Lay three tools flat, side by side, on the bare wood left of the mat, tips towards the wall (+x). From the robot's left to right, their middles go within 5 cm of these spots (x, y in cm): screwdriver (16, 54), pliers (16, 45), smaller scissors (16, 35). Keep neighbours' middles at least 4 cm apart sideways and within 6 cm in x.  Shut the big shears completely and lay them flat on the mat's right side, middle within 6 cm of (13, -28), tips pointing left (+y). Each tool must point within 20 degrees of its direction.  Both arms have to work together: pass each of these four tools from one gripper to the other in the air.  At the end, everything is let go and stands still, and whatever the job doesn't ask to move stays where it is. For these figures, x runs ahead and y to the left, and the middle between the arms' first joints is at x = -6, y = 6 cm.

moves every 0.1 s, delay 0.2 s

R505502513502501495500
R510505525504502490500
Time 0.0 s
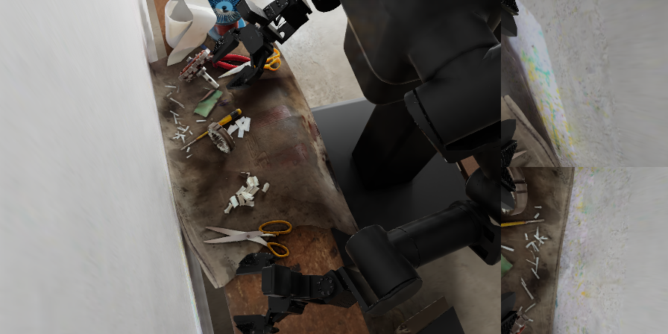C565 R478721415425557465458501591083e600653465 L489726279421561504504499600082e613673315

R517506545507503484500e494489525
R523507559509503480500e489491530
R523507569511503478500
R523506569511504477500
R519504569511504479500e468516521
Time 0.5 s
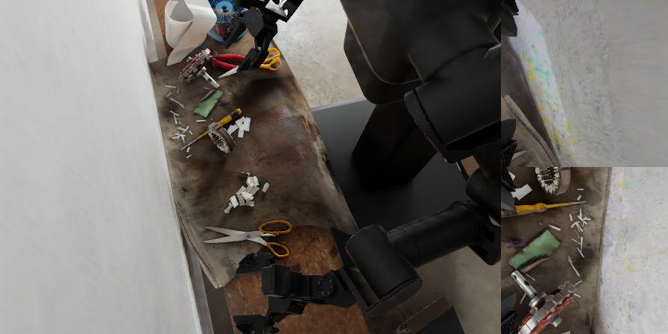C565 R487726434443578474462503593083e597651473 L489726279421561504504499600082e613673315

R517504567511504480500e462515526
R513505556509504484500
R507503540506503489500
R503501521503502494500
R500500515503502498500
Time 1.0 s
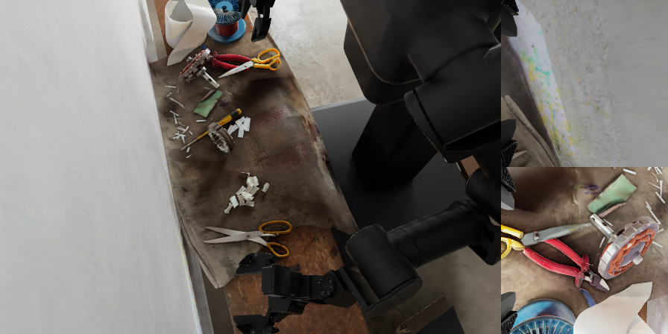C565 R498729462474596490468502595083e584656482 L489726279421561504504499600082e613673315

R501501504
hold
hold
hold
R498504492500496502488
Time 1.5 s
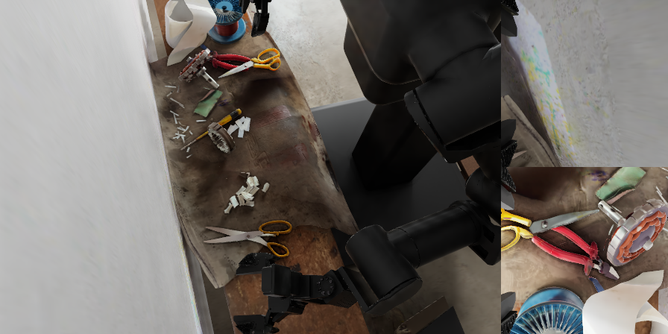C565 R498730466477597493470500595083e579653488 L489726279421561504504499600082e613673315

R494507484500493503488
R492514469499487505464
R486519460499482507468e480477527
R489531460498484505466e473488522
R490540472499490503480
R493535482499495500489
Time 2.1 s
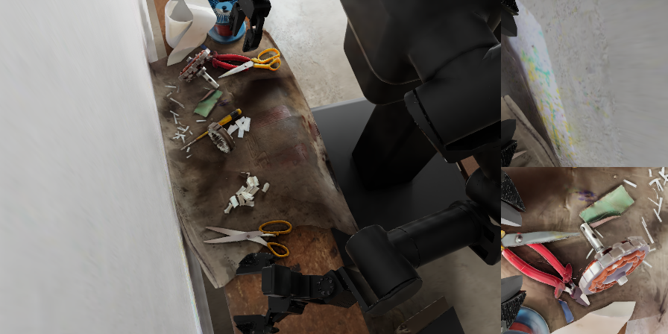C565 R492735455469594488453496588049e575647494 L489726279421561504504499600082e613673315

R494525490499498499495
R495512497
R498504498
R498500498
R498500499
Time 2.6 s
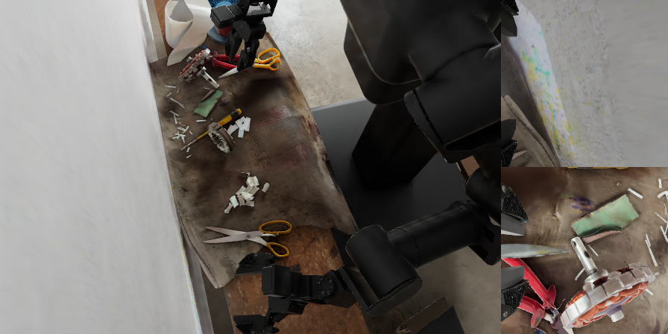C565 R489748449470594485447496585034e567650496 L489726279421561504504499600082e613673315

hold
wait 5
R496509499
R493519497
R494522496
R495520496
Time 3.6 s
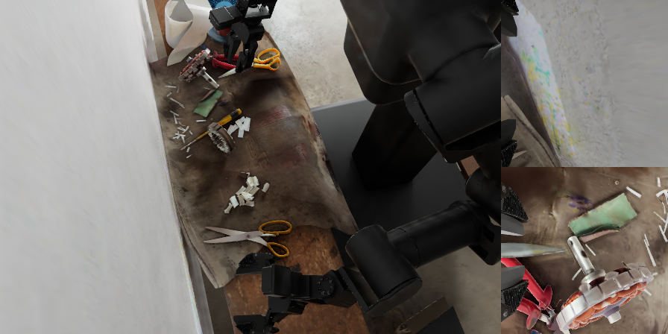C565 R488750448469594485447496585034e566651495 L489726279421561504504499600082e613673315

R497512498500500500466
R499504499500500500466
R500501500500500500474
R500500500500500500484
R500500500500500500484
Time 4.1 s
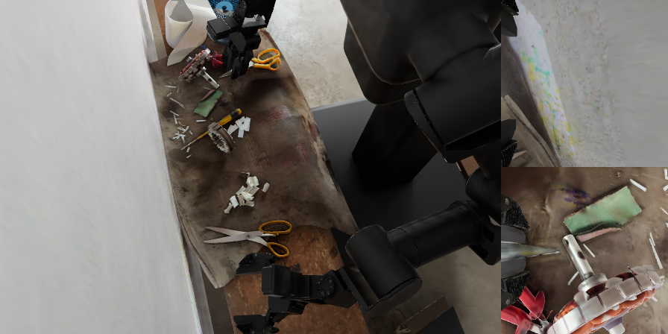C565 R486756447469594485447496585016e563654494 L489726279421561504504499600082e614673315

R500500500500500500484
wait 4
R501488500 L502500508504501500500
R501476499499500500490 L504499516508502499500
R501463491489500497490 L508499528514504498493e506494491
R501456485481500494490 L510498537519506499493e507493489
R499462477479500494490 L513499541521507498488
R499472467477500494490 L514500542522506497491
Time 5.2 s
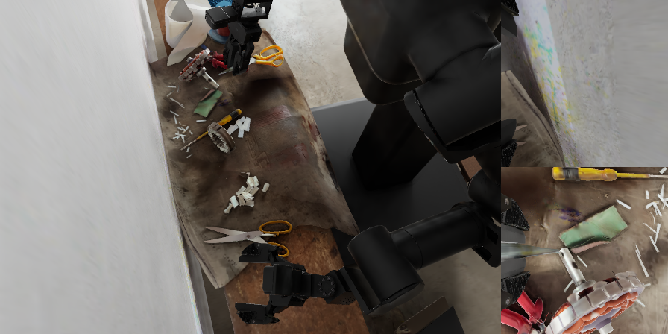C565 R487746443474593474447509584016e564652496 L491726288422560517508483598081e614672314

R501480456475499493490 L513498543522506498489
R499484453476500493490 L512498543523506498492e502497493
R500485449476500492490 L512499544523506497490e501497490
R501486447475499492490 L514500545522507497492
R500486447475499493490 L513499546523507498490
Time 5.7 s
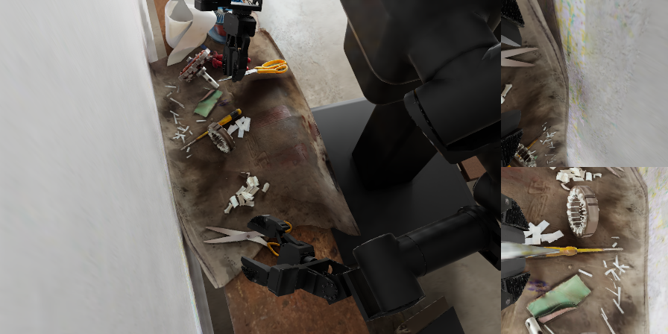C565 R488733423486576437450549571016e562652496 L497724311427549548518446582066e615671312

R501486446475500492490 L512499545523507498492
R501486445475500491490 L511499545523507498490e494503495
R501486445475499492490 L511498546523507498492e494503495
R501485446475499492490 L512498545523507497490
R501485446475499492490 L512498546523507497492
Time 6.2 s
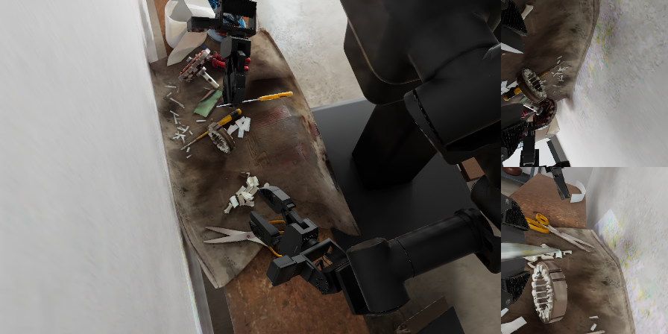C565 R489726395496542410459582540016e556663488 L503723334436526572525417551053e614672311

R501486447475500492490 L511498544522507498490
R501487448476500492490 L510498542521506498493
R501491461482499494490 L507498531516504499493e490505498
R500493472487499496490 L505499523511503499500e492503495
R499497486494500498490 L503500511505502499500
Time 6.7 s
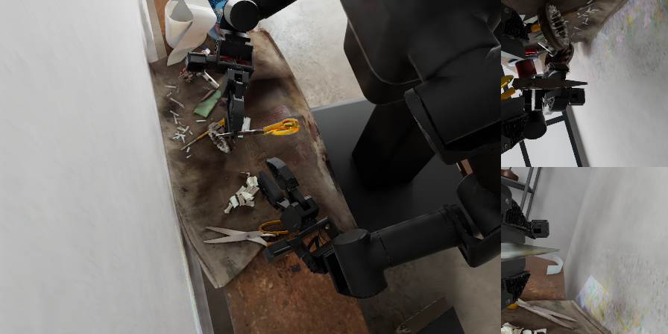C565 R491718370500501400471596501016e550676472 L509722355445497584525404514041e609675313

R500499494 L501500504
hold
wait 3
L493499512500501501500
L486498523
L483497528
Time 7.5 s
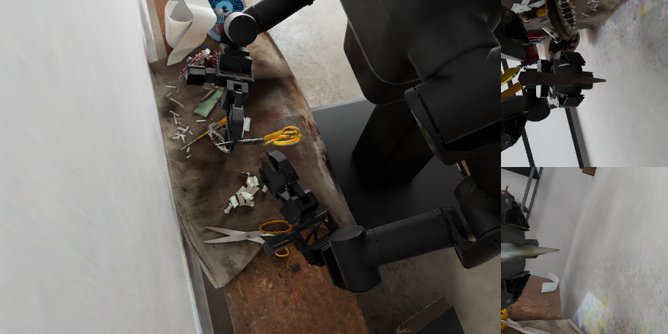C565 R491717364500493400474596493016e548678467 L509722360447492585525403506038e607676312

L485497526
L491497516501500501462e494502499
L497498506501500501462e498500494
L501501500500501500470
L501501501500501499482
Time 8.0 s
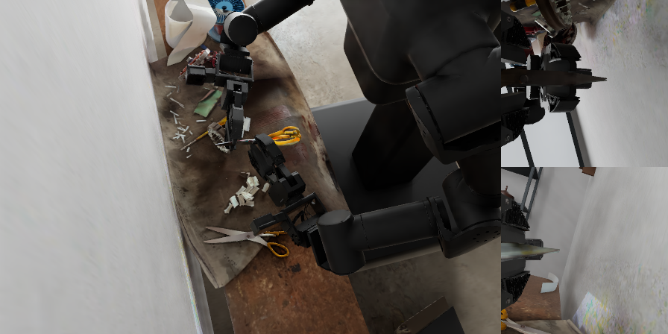C565 R491717364500493400474596493016e548678467 L503721370447490585526404505024e603679316

L501501501500500499482
L501501501500500499482
hold
hold
hold
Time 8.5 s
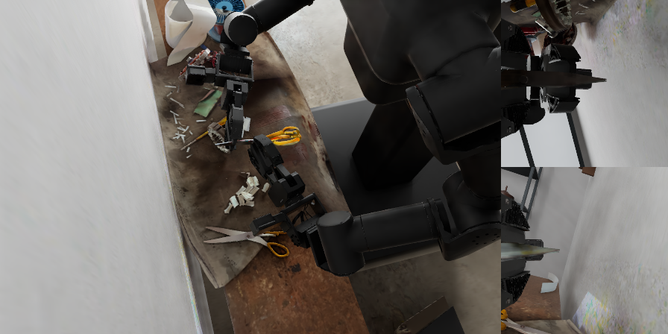C565 R491717364500493400474596493016e548678467 L503721370448491585526404505018e603679314

hold
R500500500500500500524
R500500500500500500524
R500499500500500500521
R501500500500500500510 L498498499
L498498499
L499499499
L499499499
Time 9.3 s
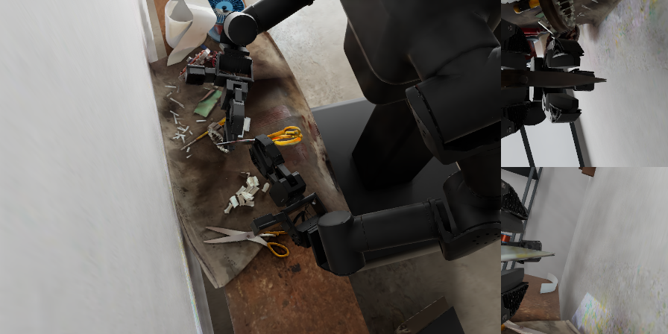C565 R490717364500493400473596493039e548678467 L504721370448491585525403505018e603678314

hold
R501502512 L504501490499500500490
R501502524502500499500 L509502480497500500490
R500506539511504498500 L511506469488499496490
R501506546518508497500 L510507465481498493490
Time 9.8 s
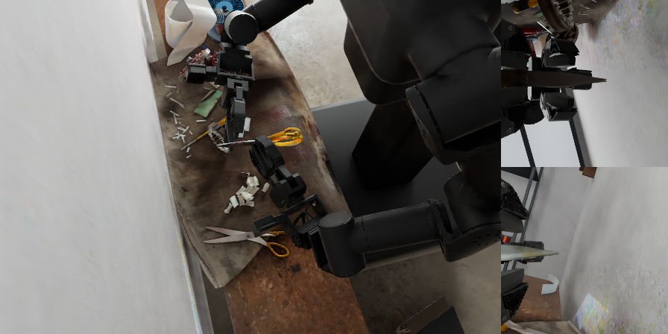C565 R491717367500493400474596493039e550677469 L504721368448492585526404506018e604678313

R503505547522509496500 L508506463478497493490
R504504545523509496500 L507506463477497492490e520483484
R503503544524509497495 L507506463477498492490e516485486
R503505544524509497495 L508506463476498492490
R503504544523509497494 L507508463476498492490
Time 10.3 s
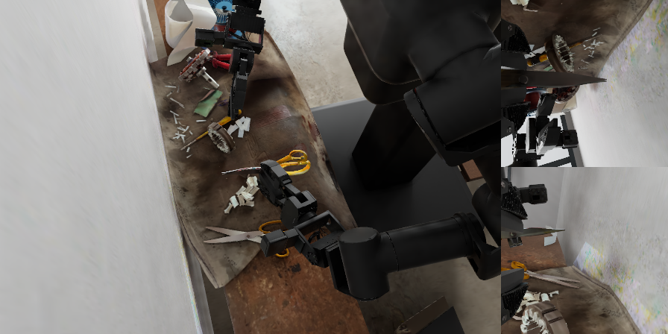C565 R491721389487528405482594530039e562668481 L508725351446528579512409540018e613671307

R503504544523509496500 L507508463477498492490
R503504544524509496500 L506509462477497493490
R502503543524509497500 L507510462477497493490
R503503542524509497495 L508512461477498492490
R503503542523510497500 L506512460477498492490e495500490
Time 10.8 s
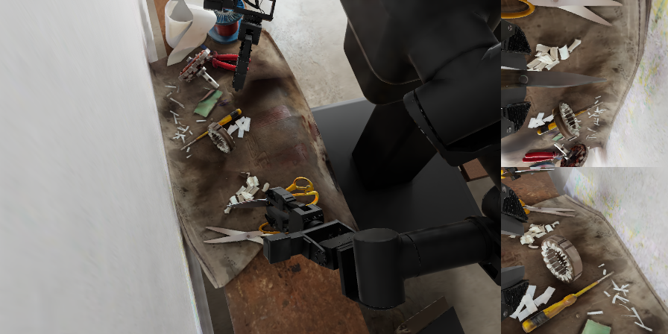C565 R492724411476566429496572569033e574659485 L512731331450566557497434575018e616669305

R503504542523510497495 L505512460477498493490e495499488
R503504542523509496500 L508515461477498492490
R502503541523509496500 L508516462477498492490
R502503541523509496500 L506515461477498493490e491503494
R502512539522509496495 L506526466480498494490e495497485
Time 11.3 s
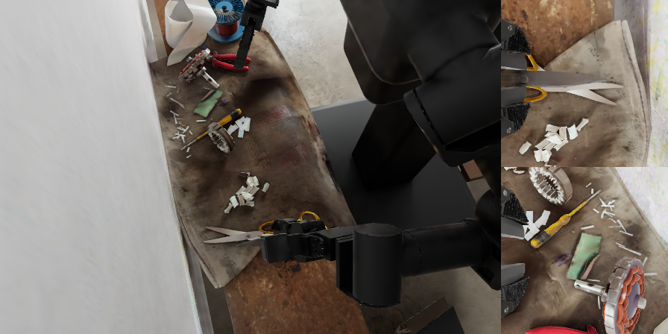C565 R493727434472591469515536592028e580654486 L517739310461590521486472595018e613670303

R499522539522508496500 L507537472483499494490
R493539526514506497500 L507539487491500495490
R488551514507503499500 L503534499498501498490
R491545505 L501525500e498496488
R493533500 L502520499e498497490
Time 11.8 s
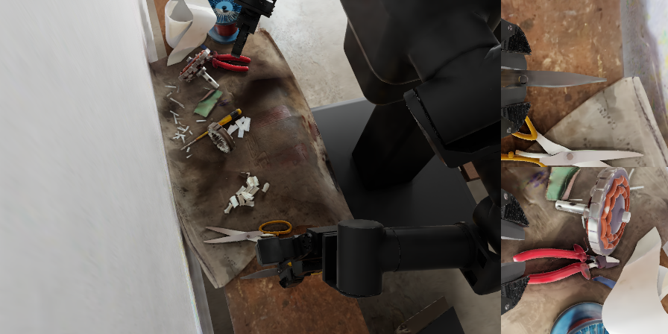C565 R491739454475597507529501596024e576657486 L519753297469595494481500598018e611670299

R496517499 L502511500
R499506499 L501504500
hold
hold
hold
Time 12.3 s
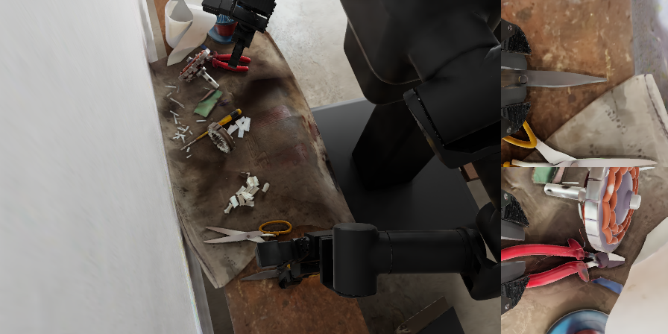C565 R489750455476597508530500596024e573662483 L519759297469595495482500598018e610669297

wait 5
R498504501 L500500500500500500520
R497507501 L500500500500500500520
R497511501 L500500500500500500518
R497512501 L500500500500500500509
R497512501
R497511501
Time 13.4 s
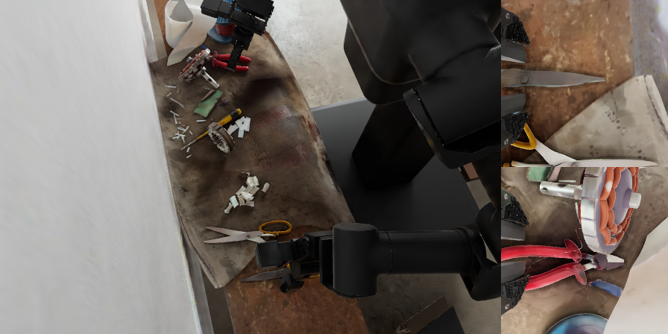C565 R488753455475597508530500596024e572663482 L519759297469595494482500598035e610669296

R498510501 L505485501
R498509500 L510470502
R499505500500500499476 L512463502
R500502500500500499476 L512464501
R500500500500500500483 L507479500e508493497
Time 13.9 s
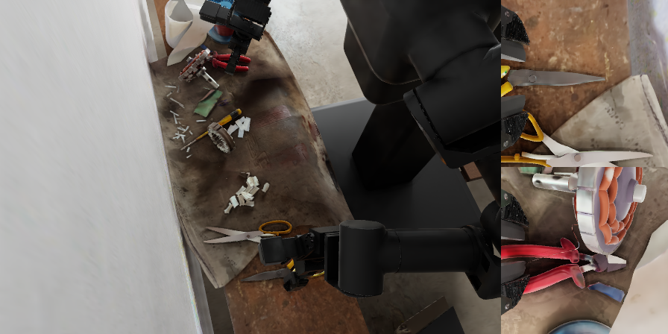C565 R487758455476597508530500595020e570665482 L522752298469595494482500598037e612668297

R501500500500500500486 L502493500e503494493
R501500500500500500486 L502500500
R501500500500500500486 L502501502
hold
hold
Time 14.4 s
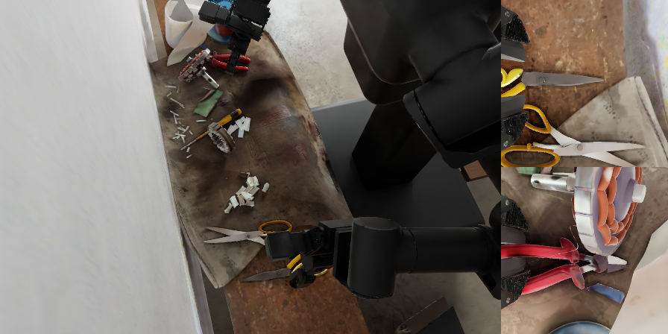C565 R486759455476597508530500595015e569665481 L524745298469595494482500598037e615666297

hold
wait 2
R511496498 L499495503501501502500
R522491495 L498490506503503504500
R537490490 L496481509505506507512
R546490489 L495475511506508510512e519468479
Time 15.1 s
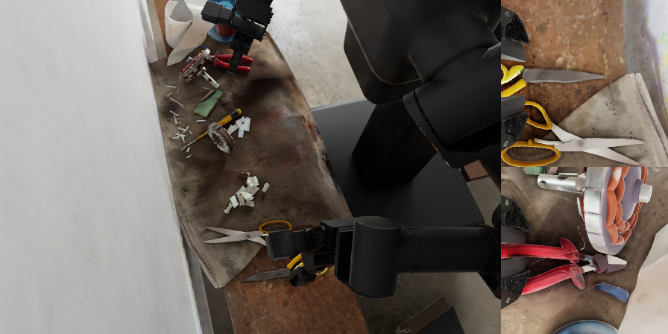C565 R489758454476597507530500595015e573663481 L524744299467594497483498599037e617663296

R544480484501497506490 L495472514507509512518e522462479
R536469483502495513490 L498473516508510512513
R521462476501491518490 L498475517508511512514
R511463472500487520490 L497478517508511512509
R504469466497483519490 L497482517508511512508
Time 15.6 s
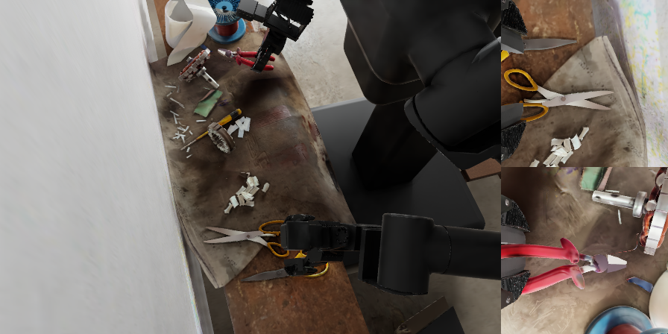C565 R506748449462592509524501597015e593649479 L520731307450585516501482598055e626649288

R506477463495481516490 L497485517508510512505
R504482464495480516490 L497489517509510512500
R503485465495480515490 L496492518509510512500
R503486465495480515490 L496494518509510512500
R501485465495480516490 L496493518509510513500
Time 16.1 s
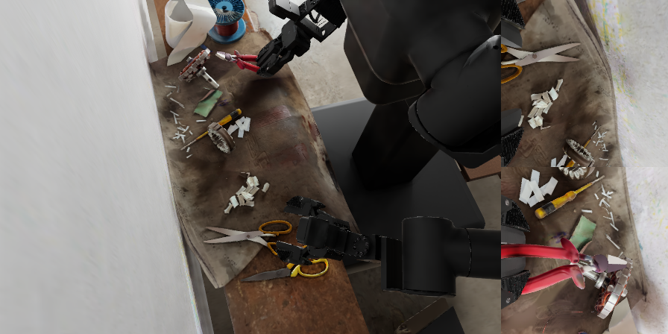C565 R507733432433573487491509599015e600632483 L516721317437567539525470592065e631639287

R502486465494479515490 L494493518509510513500
R500486465493479515490 L493493518509510513500
R498486465492479514490 L493492518509510513500
R498486465491479513490 L493492518509510513500
R497486466490478512490 L492492518509510513500
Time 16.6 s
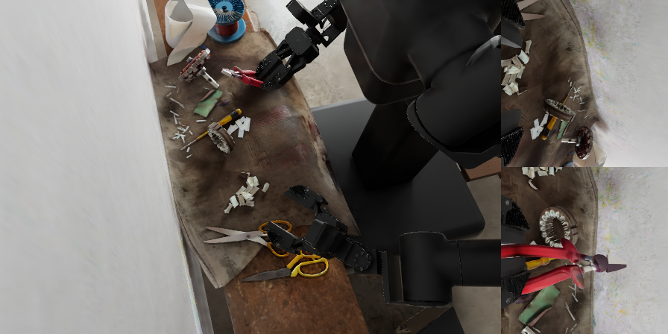C565 R508725414428550453452512587015e595633488 L514717327433543561550464579065e629643287

R497486466489478511490 L491492518509510513500
R496487467488478510490 L491491518509510514500
R496488467487478508490 L491491519509510514500
R496489468486478506490 L491491519509510513500
R496489468486477506490 L490491519510510514500
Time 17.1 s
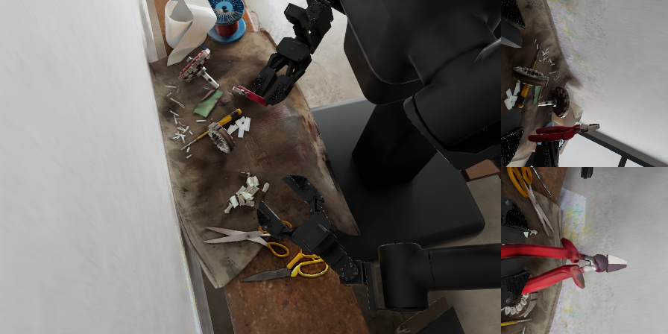C565 R508718396447525419420516558015e582645491 L511712337440516578572467561065e621656290

R496490468486477505490 L490490518510510514500e472533519
R495490469486478504490 L489490519510510514500
R495490469485478504490 L489490518509509514500
R495489468485478504490 L489490518509509513500
R494490469486479504490 L491490517509509512500
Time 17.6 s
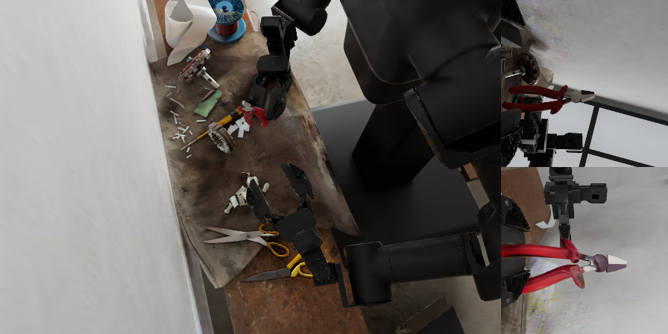C565 R509713380484499401403520516015e565661486 L509708346456489589588477541065e608670298

R494490470486480503490 L491491515508508511500
R495493477490484502490 L492494511506506508500
R495496483493489502490 L493495508504504506500
R496499492497495501490 L496497504502502504500
R496499496 L497498502e495500496
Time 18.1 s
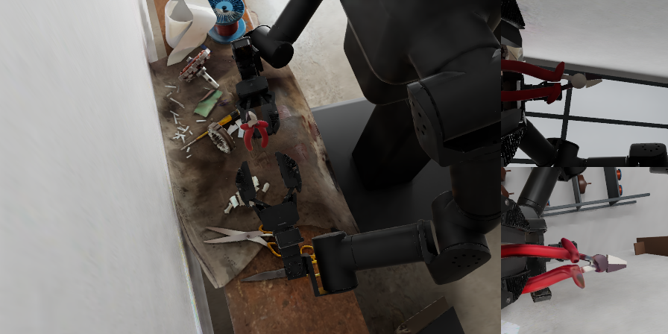C565 R509708366518476405404516478015e550676471 L506704353472471591596489526065e594679304

R497500500 Le498499495
R498499501
R498499501
R498499500
R498499500
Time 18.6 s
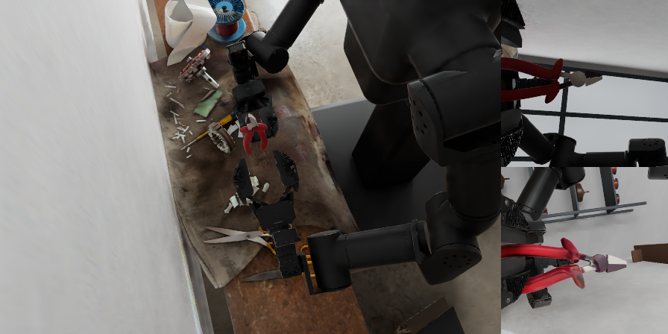C565 R509708365521475406404515475015e547678468 L505704354474469591597491525065e592680304

hold
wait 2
L498496512500499499500
L496492524
L497489530
L496490527
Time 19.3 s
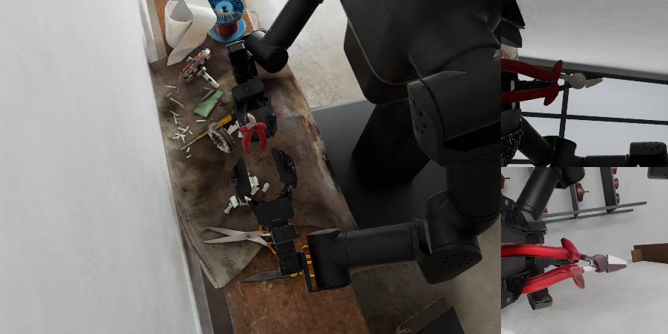C565 R508708365521475405404515475015e547678468 L504703357473469591596491526065e592680305

L498494515501500500460
L501498506501500500460
L501500501500500500460
L501500500500500500460
L501500500500500500460
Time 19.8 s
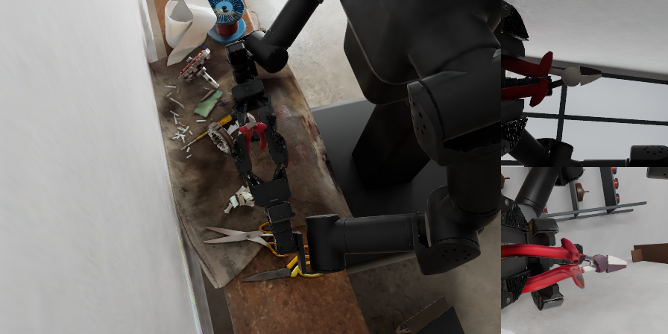C565 R508708365521475406404515475015e547678468 L502700365473469591596491526045e593680307

L501500500500500500460
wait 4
R500500500500500500514
R500500500500500500512
R500500500500500500511
hold
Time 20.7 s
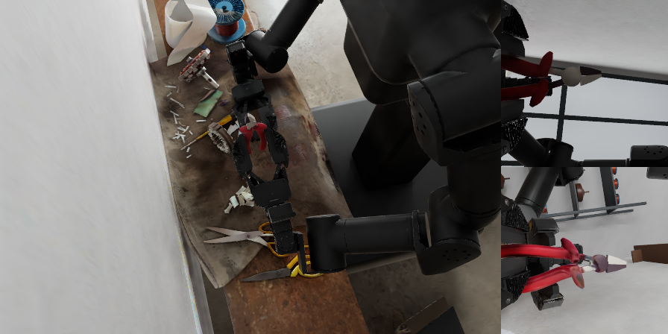C565 R508708365521475406404515475018e547678468 L502700365473469591596491526045e593680307

hold
hold
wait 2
R498504510 L503504488499498499490
R495506520501501500500 L506508476498497497490
R492511527510505498500 L509510464493492489490
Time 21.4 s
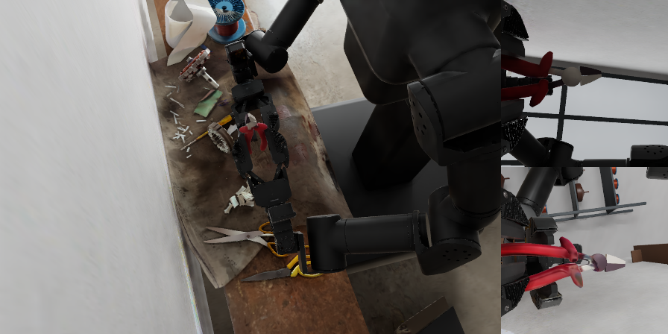C565 R508708365521474406404515475026e547677470 L503700365472469591596491526045e595679306

R491513528517508495500 L510509461489487483490
R494509525520509494500 L515509460487485481490
R496506520520510494500 L516509462487486480490
R498505518520510494500 L516509461487486480490
R498506518521509494500 L515507461487485481490
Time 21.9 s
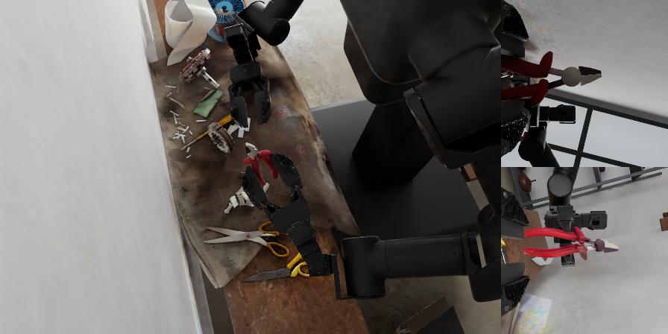C565 R502714377507497400403525493026e549666485 L506704347450492586584474547045e611667294

R498506518521509494500 L516510461487485480490
R497505517520509494500 L516511461487486480490
R498505517520509494500 L515514459487486480490e523460496
R497505517521510494500 L514516459487485481490e520467501
R497506517521509494505 L514520457487484481490
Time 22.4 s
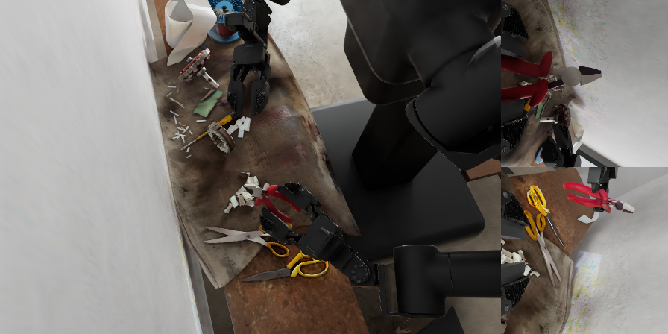C565 R498719387489535407408532523026e546645502 L512710326433532567556463574046e626643284

R498505516520509494505 L514522458487485480490
R496505517521509494505 L514525457487485480490
R496505516521509494500 L513526457487486481490
R493504516520509495500 L513529457487486481490
R491504515520509495500 L511529456487486482490e489518496
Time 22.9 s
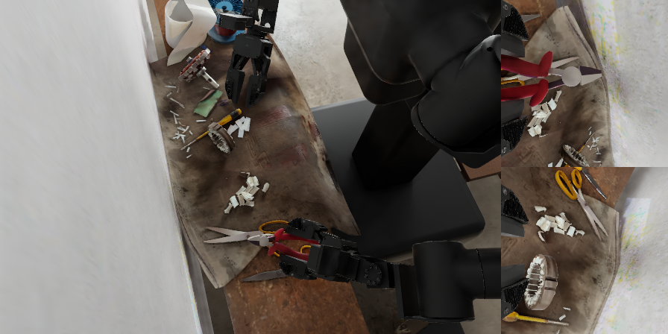C565 R495724398479570432419527553031e537634507 L520723304436568536519469593046e631633283

R491505515520509495500 L510529456487485482490e484526497
R489503514520509496500 L509530455487485482490
R486516514520510496500 L508536460488486483490
R483528512519509496500 L506542461489487484490
R486543503513506496500 L503543480495493491490
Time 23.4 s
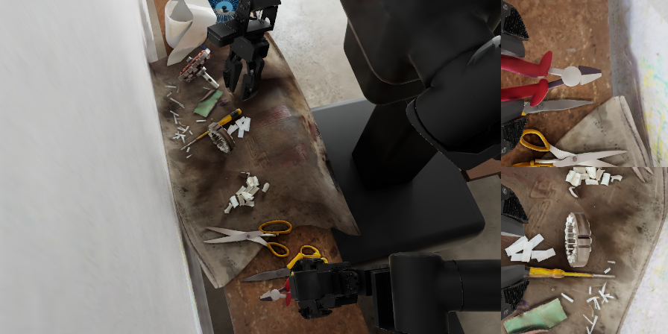C565 R491728408477592468434510574031e533648499 L528740281460592502485491598046e624642281

R486552496506503498500 L497540494499498498490
R493544495502501498500 L500532501
R498531496 L501523501
R499515498 L500511500
R501505499 L500504499
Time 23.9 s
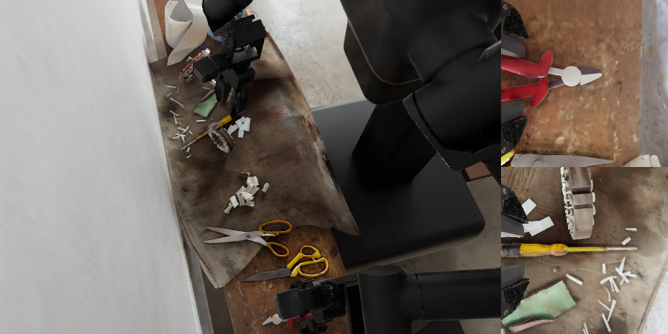C565 R484747409479596484440500580031e529665485 L529759274470595492475500597046e615653280

hold
hold
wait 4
R499505499 L500500500499500500516
R498509498 L500500500499500500516
R497512498 L500499501500500500515
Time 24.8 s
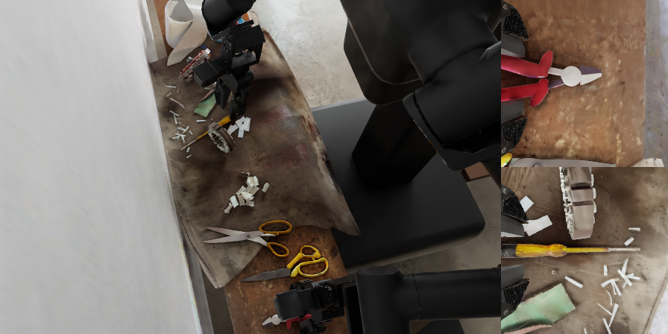C565 R484750408479597484440500580031e529666484 L529760274470595492475500597046e614654280

R497514498 L500500500500500499508
R497513499
R498512499
R498510498 L507485502
R498509498 L511470503
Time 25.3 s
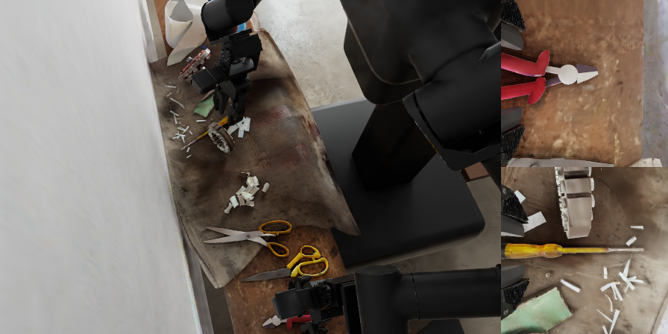C565 R483756407479597484440500580031e529668481 L528760274470595492475501597061e615653280

R499505499500500500468 L511463502
R499502500500500500468 L512464501
R500501500500500500476 L508478500
R500500501500500500486 L503493499
R500500501500500500486
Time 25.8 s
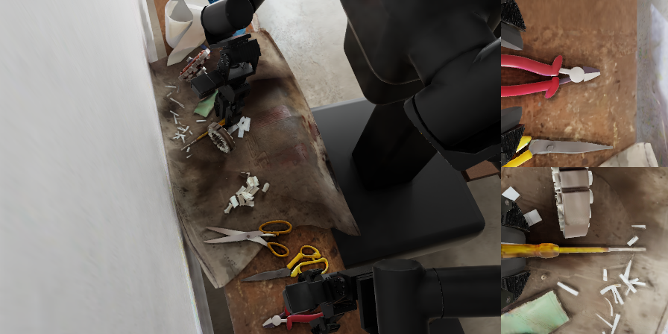C565 R482759406480597484440500580014e529668480 L533746275471595492475501597061e620647280

R500500501500500500486
hold
R506490505 L500493507503500501495
R511479509 L499485513505500501495
R509459512498501499490 L496474524508500502485
R505445513495503498490 L494468532511500503487
R500438503490505498490 L492467541514500504483
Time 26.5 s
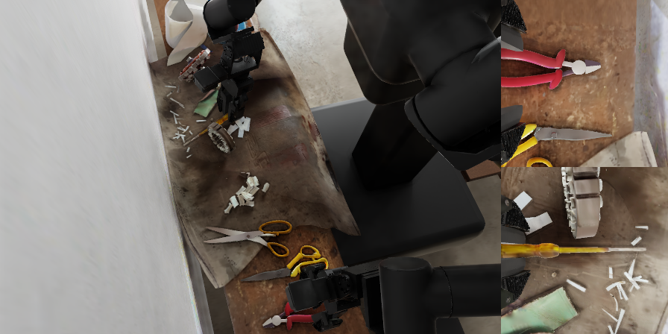C565 R485753409481597484440502580014e530666484 L533742279470595497475495597057e622646281

R502438491486506496490 L492470545516500505488
R509458466482508494490 L492477551518500505490
R514479448480510493490 L493483553518500505495
R525493435478510490490 L492487556519500505500
R524497435479510491490 L491489558520500505500
